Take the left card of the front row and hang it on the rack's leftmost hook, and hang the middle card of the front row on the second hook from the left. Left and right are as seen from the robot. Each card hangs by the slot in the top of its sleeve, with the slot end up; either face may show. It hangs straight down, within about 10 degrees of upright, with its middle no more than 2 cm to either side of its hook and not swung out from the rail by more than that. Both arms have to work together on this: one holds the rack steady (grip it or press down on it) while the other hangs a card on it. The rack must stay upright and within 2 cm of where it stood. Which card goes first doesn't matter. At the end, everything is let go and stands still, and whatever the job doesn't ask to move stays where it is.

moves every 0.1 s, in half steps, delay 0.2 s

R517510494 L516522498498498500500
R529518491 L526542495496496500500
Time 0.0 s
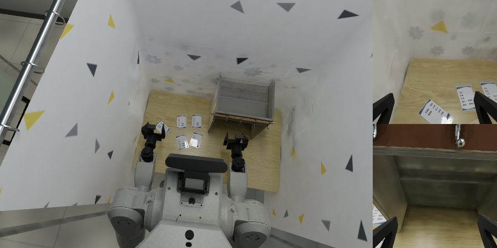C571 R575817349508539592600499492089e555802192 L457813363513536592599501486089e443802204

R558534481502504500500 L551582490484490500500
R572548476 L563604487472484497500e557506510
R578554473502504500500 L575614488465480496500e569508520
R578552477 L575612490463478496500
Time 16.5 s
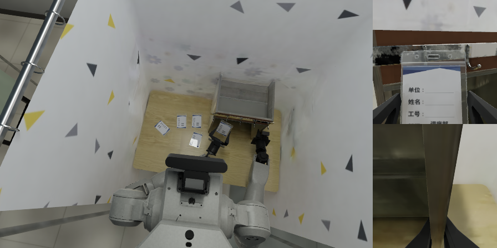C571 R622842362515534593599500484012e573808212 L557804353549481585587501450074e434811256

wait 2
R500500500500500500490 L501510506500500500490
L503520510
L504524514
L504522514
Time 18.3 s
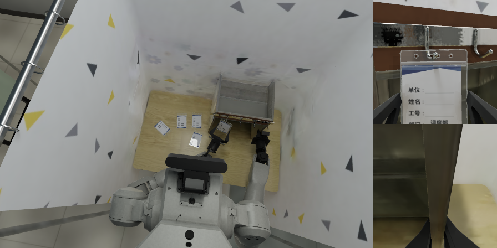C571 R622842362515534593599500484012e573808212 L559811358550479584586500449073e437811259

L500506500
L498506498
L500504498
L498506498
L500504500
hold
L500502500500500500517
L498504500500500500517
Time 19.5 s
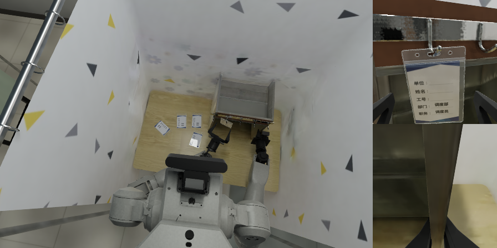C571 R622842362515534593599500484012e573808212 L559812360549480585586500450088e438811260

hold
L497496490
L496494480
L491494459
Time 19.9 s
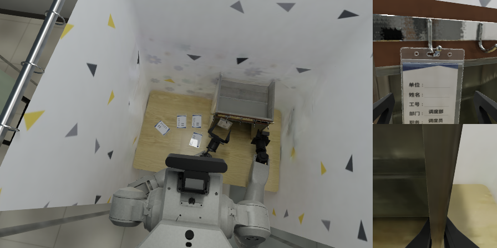C571 R622842362515534593599500484012e573808212 L559812360549480585586500450088e437811259

Re500500500 L494498466e481498490
L493504455
L493504475
L493498491
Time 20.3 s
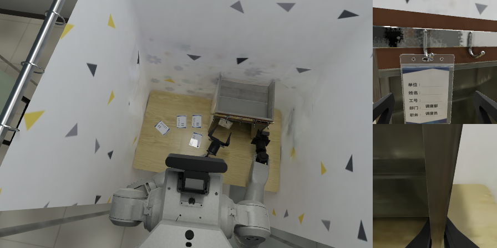C571 R622842362515534593599500484012e573808212 L559810353549479585586499450088e436811257

hold
hold
hold
L498500500500500502500e498500498
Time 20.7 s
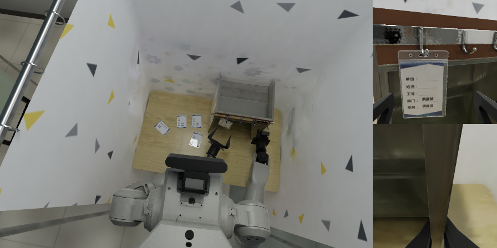C571 R622842362515534593599500484012e573808212 L558811351549480585586499449088e434811256

L498498502501502506500e497500488
L494494505499506512500e497500476
L489492505498510516500e494500462
L482498502496512519500e493500453
L474506501494512523500e492498445
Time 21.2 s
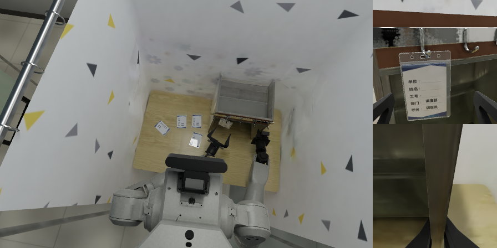C571 R622842362515534593599500484012e573808212 L557810352553482583585505447088e434811253

L462516500491512527500e491496439
L451520497487512528500e489494435
L439528495483510528500e488492433
L432534489481510528500e488490433
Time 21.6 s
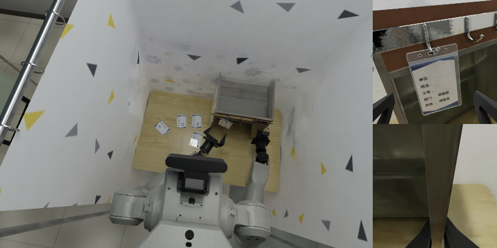C571 R622842362515534593599500484012e573808212 L551811354562496578578517439088e432811243

L426538486479510529500e487488435
L426538482479508525500e487488439
L429534478478506521500e490488447
L439530477480504516500e491488455
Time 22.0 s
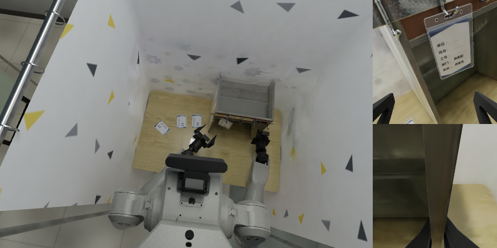C571 R622842362515534593599500484012e573808212 L539816354566516573569524432088e430809233

L451522479485502512500e492490465
L472512485491502507500e496494478
L489506491e499498490
hold
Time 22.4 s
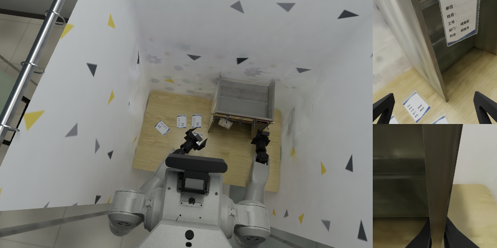C571 R622842362515534593599500484012e573808212 L526823351565534568564523427089e428807224

hold
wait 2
L500498504502500502500e502502502
L500500514506504503500e507504507
L495506531513508509500e514506517
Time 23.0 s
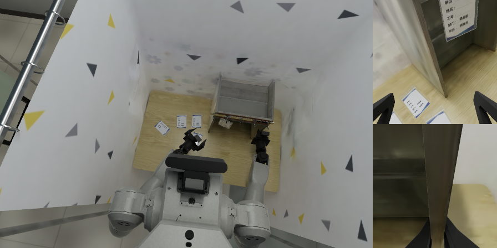C571 R622842362515534593599500484012e573808212 L525823350565535567563523426089e428807224

L491512547520512514500e519510528
L491516559522516520500e528514537
L489526564523522526500e533516545
L481538568524524532500e538516550
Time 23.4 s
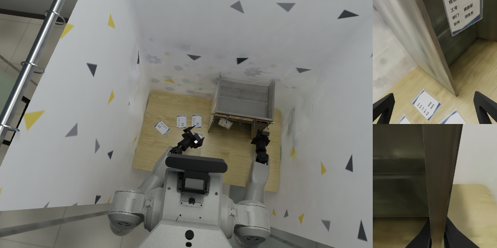C571 R622842362515534593599500484012e573808212 L523826356567535566555536425089e429808227

L476552569522528538500e540514556
L467568566517530544500e543514560
L455582561510532549500e545512563
L442592557504534554500e548510567
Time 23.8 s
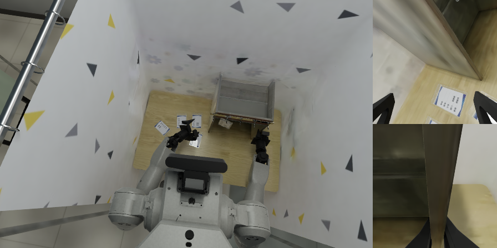C571 R622842362515534593599500484012e573808212 L517835368569543558528559424089e436811236

L427600548498534559500e548506567
L414602538491532561500e548504567
L404598527485530560500e548500565
L397590516478528559500e545498563
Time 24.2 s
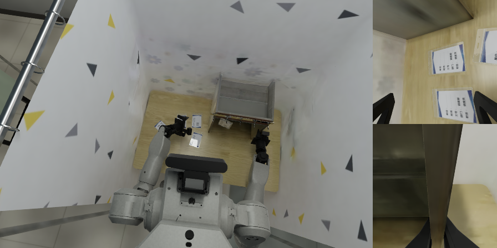C571 R622842362515534593599500484012e573808212 L502856377558569542482562423089e444812248

L396578506476526555500e543496560
L399562499476524551500e538494554
L409548494475520545500e536494548
L420534491476516539500e531492543
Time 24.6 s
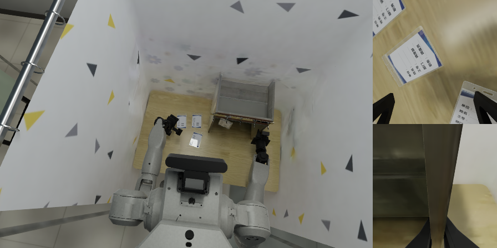C571 R622842362515534593599500484012e573808212 L481873379532592523449538423089e451812258

L439522491479514530500e526494535
L459512495484512522500e519494526
L480506498491506511500e514496517
L496502500e507498507
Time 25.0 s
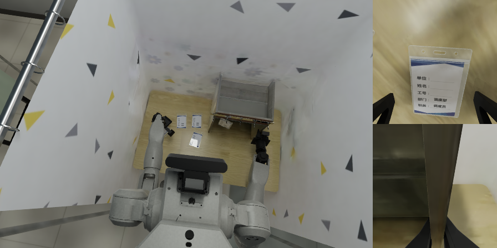C571 R622842362515534593599500484012e573808212 L461881376503600503432504427089e456811267

hold
L504500500
L504500500
L504500500
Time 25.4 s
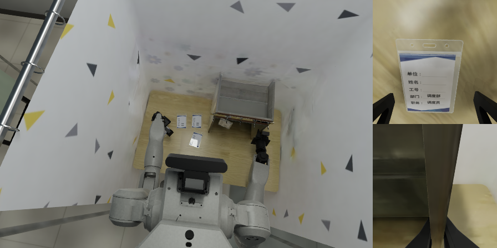C571 R622842362515534593599500484012e573808212 L459881376500600501431500428089e458811268

L504500500
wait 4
L504506500
L506510499500502500500
L508514497e462502502
L506514499500504502500e452502505
L496514500
L478514500
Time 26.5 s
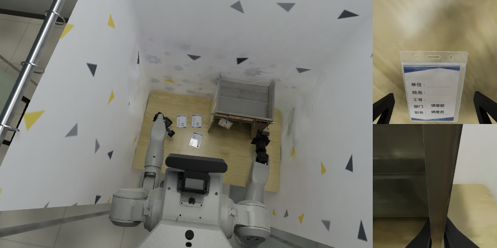C571 R622842362515534593599500484012e573808212 L461883376501600500430500429089e457811268

L494512501500500502500
L502508502e473500507
L496508502e467498508
L492510503
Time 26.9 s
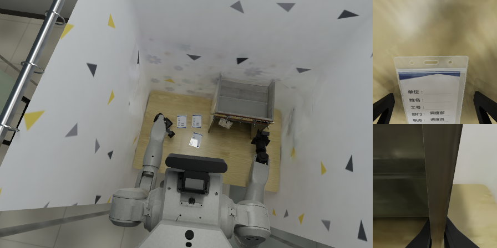C571 R622842362515534593599500484012e573808212 L462886375499600500428499430089e452811269

L478514504
L488516503
L494516503
L500500500500500500500
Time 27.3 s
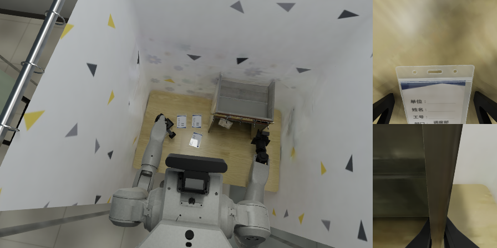C571 R622842362515534593599500484012e573808212 L463888375500600499428499431089e449811270

hold
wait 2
L498506500
L498512500
L498510498
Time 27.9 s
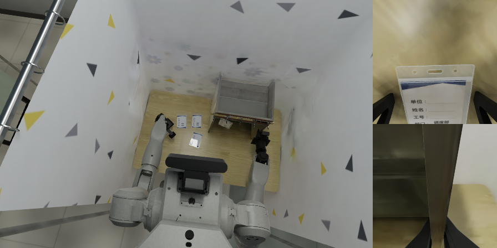C571 R622842362515534593599500484012e573808212 L463888375500600499427499431089e449811270

L498510498
L498510498
L498510500
L498510498
L498510498
L498510498
L498510498
L496510498500500500495
L498512500500500500495
L496512498500500500495
L496508496500500500495
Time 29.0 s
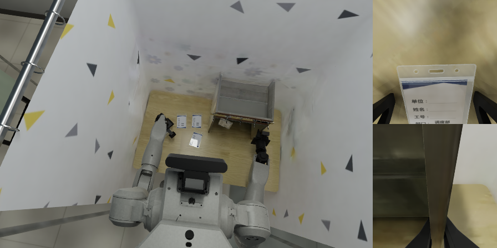C571 R622842362515534593599500484012e573808212 L463888375500600499427499431086e449811270

L498506496500500500495
L496508496500500500495
L496508496500500500495
L498508496500500500495
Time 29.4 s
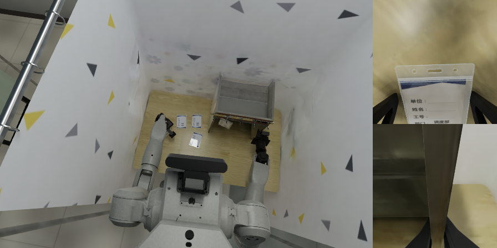C571 R622842362515534593599500484012e573808212 L463888376500600499427499431080e449810271

L498508496500500500495
L498506496500500500495
L498508496500500500495
L498508496498500502495
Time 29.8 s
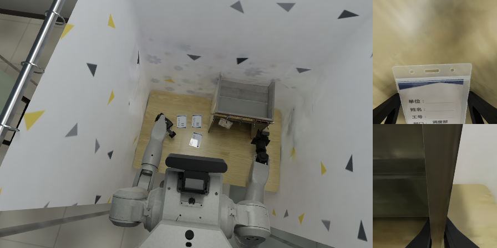C571 R622842362515534593599500484012e573808212 L463888376499600499427499431075e449810271

L497510494496500502508
L497510494
L498510496
L497510494
